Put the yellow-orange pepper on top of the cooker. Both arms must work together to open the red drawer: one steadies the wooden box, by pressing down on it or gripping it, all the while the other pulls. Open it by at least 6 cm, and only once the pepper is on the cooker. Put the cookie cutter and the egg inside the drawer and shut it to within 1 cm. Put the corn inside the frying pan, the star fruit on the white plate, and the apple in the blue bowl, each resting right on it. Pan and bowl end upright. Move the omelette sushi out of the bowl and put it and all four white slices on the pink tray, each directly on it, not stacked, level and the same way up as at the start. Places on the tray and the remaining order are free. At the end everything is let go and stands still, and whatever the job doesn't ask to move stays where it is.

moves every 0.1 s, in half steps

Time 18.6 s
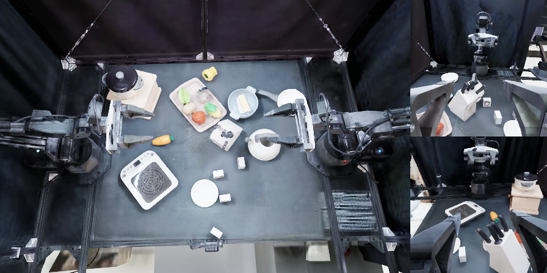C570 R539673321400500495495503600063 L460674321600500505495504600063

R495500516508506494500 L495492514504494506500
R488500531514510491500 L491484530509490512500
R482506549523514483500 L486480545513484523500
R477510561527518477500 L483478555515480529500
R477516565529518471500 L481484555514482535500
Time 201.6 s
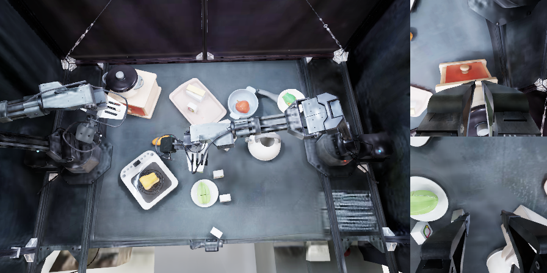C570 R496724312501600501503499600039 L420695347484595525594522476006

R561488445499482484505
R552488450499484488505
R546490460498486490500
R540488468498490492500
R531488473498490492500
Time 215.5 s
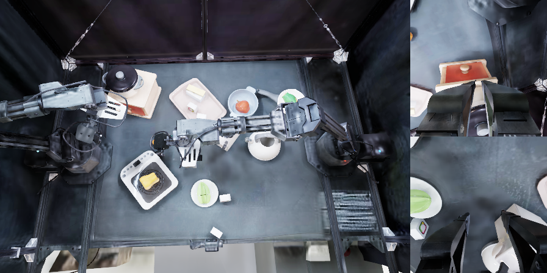C570 R493724316511599500504500600039 L420695347484595525594522475006

R502484422500494510500
R503482438500494508500
R515478441500494510500
R527480443500496510500
R535482438498494510500
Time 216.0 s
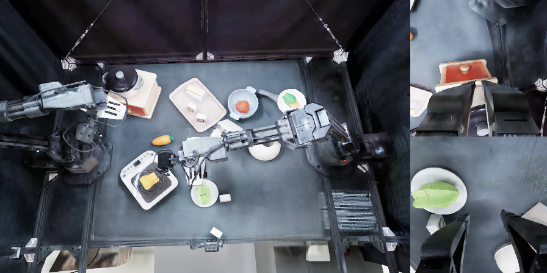C570 R497725302509600501498499600039 L420695347484595525594522475006

R527482447498494508500
R534484452498496508500
R546486452500496508500
R555486447500496510500
R540486456498496508500
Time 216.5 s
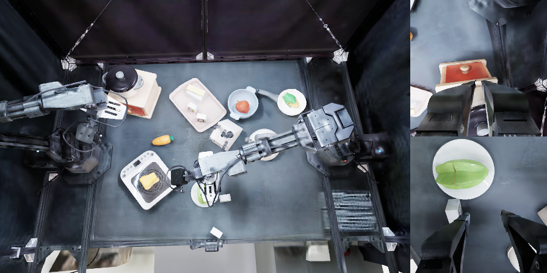C570 R506726291506600501493500600039 L420695347484595525594522475006

R540488456498494508500
R544492460498496506500
R544490460498496508500
R540488460498496508500
R527500471498496506505
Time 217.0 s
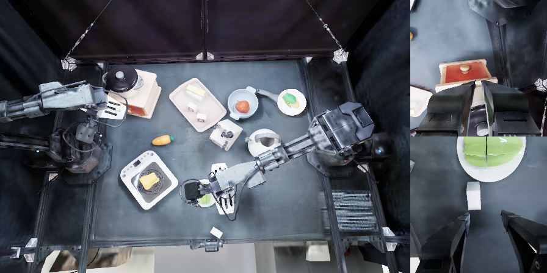C570 R516727283504600500488500599040 L420695347484595525594522475006

R515508483498498506505
R508512490
R506508492
R504504492498500504500
R500496494
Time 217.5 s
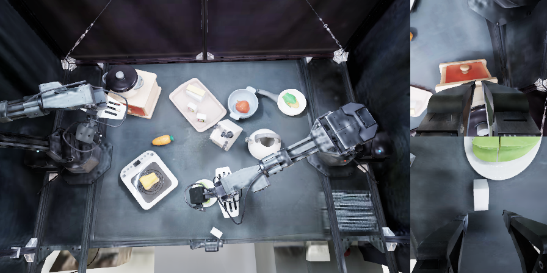C570 R518731281503600500486500599044 L420695347484595525594522475006

R498490496
R494478496498500506500
R488468493496500510500
R490472494496500508500
R492480494498500506500
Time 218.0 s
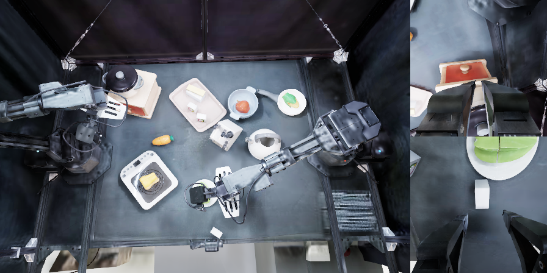C570 R518729280500600499486501599044 L420695347484595525594522475006

R494488494
R494488496
R494488496
R492488498
R492488498
R492488498
R492488498
R492488498
R494490498
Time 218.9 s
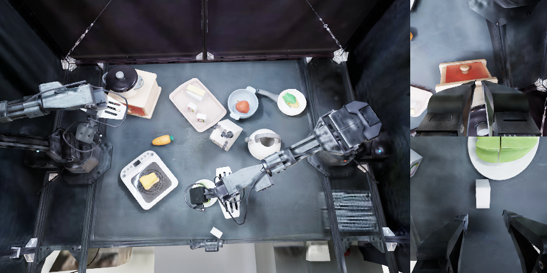C570 R518728280500600499486501599044 L420695347484595525594522475006

R496492498
R496496498
R496496498
R496496498
hold
R496498498
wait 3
R502530502
R504558504500502498500
R510556506
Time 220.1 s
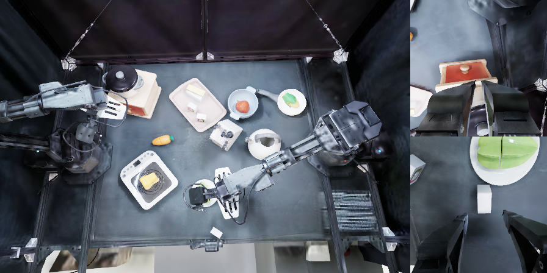C570 R516730279497600497486502599044 L420695347484595525594522475006

R512566509502502494500
R512574509502502494500
R512574509502502494500
R512564509502502494500
R512546509502502494500
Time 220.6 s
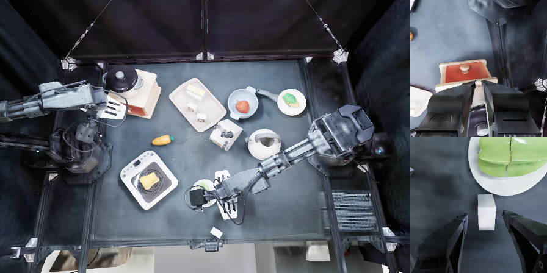C570 R516739279496600497486502599044 L420695347484595525594522475006

R512532509502502494500
R510522506502502494500
R506518504
R506518504502500496460
R506516504502500496460
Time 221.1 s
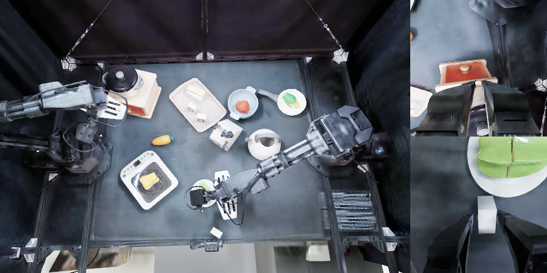C570 R516740279497600497486502599025 L420695347484595525594522475006

R506516504500500496470
R506516504500500496481
R506516504500500496481
R506516504502500496481
R506482504
R504450502500500498490
R502424502
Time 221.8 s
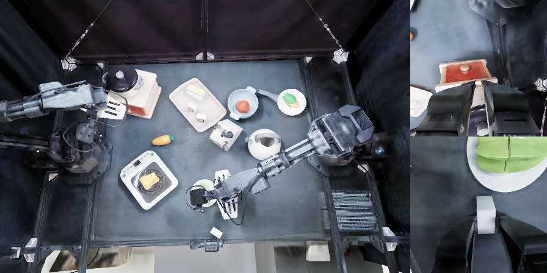C570 R517738280499600498487502599020 L420695347484595525594522475006

R500412502500500500490
R502442502
R502474502
R502494502
hold
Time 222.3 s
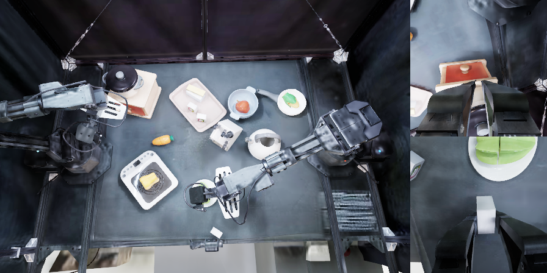C570 R517727280499600498487502599020 L420695347484595525594522475006

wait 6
R483488521
R464476544500498498490
R466480544
R461494554
R457506556
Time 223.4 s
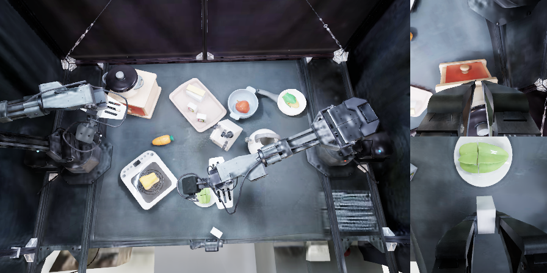C570 R512722286498600498485502599020 L420695347484595525594522475006

R449508564500498496490
R461510552
R461512552
R455512554500498496490
R449510564
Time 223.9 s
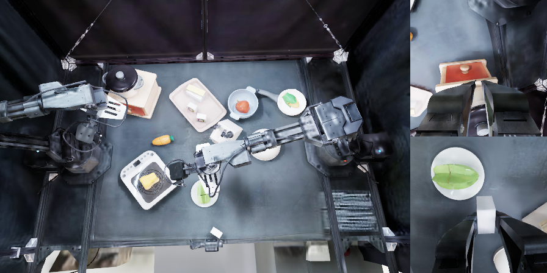C570 R501721298498600498483502599020 L420695347484595525594522475006

R463512552
R463510554500500496490
R461510558500496498490
R455512568
R467512557
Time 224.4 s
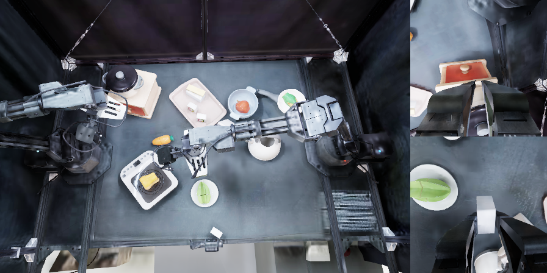C570 R492720310498600498481501598020 L420695347484595525594522475006

R475512561500500496490
R475510567
R472510577500496496490
R481512563
R493510568498498498490
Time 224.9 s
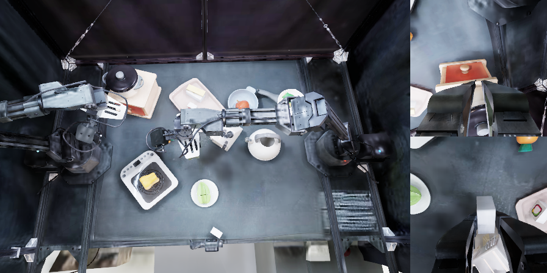C570 R487719322498600498480501598020 L420695347484595525594522475006

R499510572
R500510582498496498490
R501508566
R513506563
R525504565500498498490
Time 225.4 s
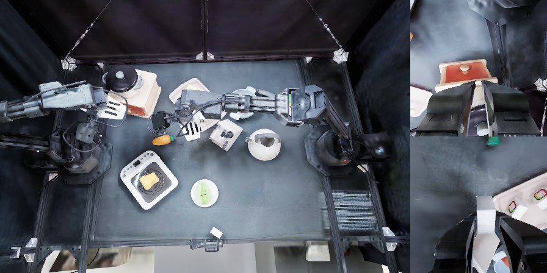C570 R487719336498600498477501597020 L420695347484595525594522475006

R533500572
R527492561
R533492562500500500490
R541498562498496500490
R549500568
